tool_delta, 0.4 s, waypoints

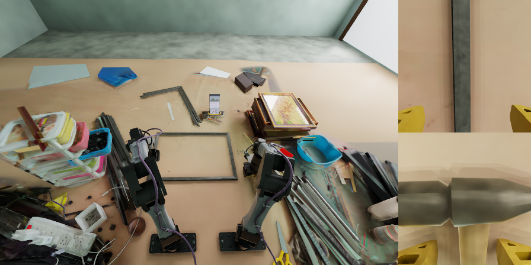R 316 838 396, 0 99 -11, 100 1 9, 40. L -253 772 466, -1 95 32, 100 0 1, 60. Camera 850, 2 76 65, 100 -3 0

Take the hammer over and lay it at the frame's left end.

R499503496499500500460 L500500500500500500501
